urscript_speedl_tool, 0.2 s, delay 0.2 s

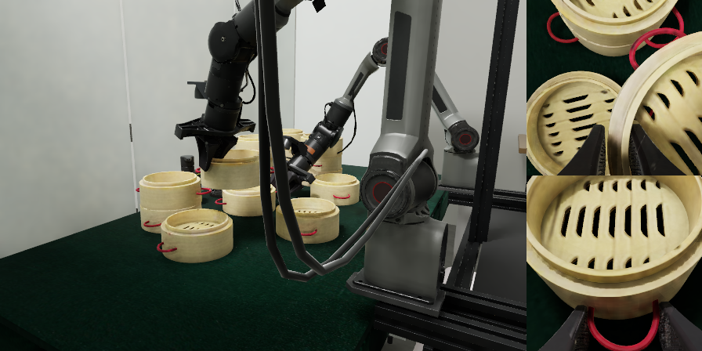R 28 261 958, -65 63 -43, -53 2 85, 43. L -101 133 706, -28 92 28, 71 1 70, 14. Camera 289, 0 22 98, 100 0 0

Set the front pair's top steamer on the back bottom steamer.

speedl(in_tool([0.001, -0.002, 0.001, 0.00, 0.00, 0.00]), a=5) # right
rq_move(255) # right
speedl(in_tool([0.055, 0.107, 0.032, -0.03, -0.01, 0.05]), a=5) # left
rq_move(255) # left
